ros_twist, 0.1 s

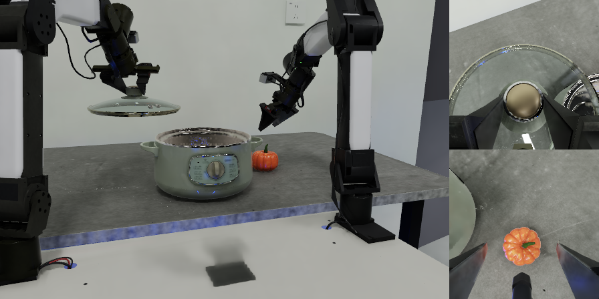R 405 -294 134, 43 35 -83, 63 -78 -1, 84. L 434 76 239, 61 -31 -73, -46 -89 -1, 45. Camera -613 173 334, 92 -30 -24, -31 -95 0

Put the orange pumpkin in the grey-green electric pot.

right_twist: {linear: {x: -0.041, y: -0.065, z: -0.069}, angular: {x: 0.02, y: 0.01, z: 0.59}}
right_gripper: {position: 0.089}
left_twist: {linear: {x: 0.068, y: 0.083, z: 0.017}, angular: {x: 0.02, y: -0.13, z: 0.25}}
left_gripper: {position: 0.000}
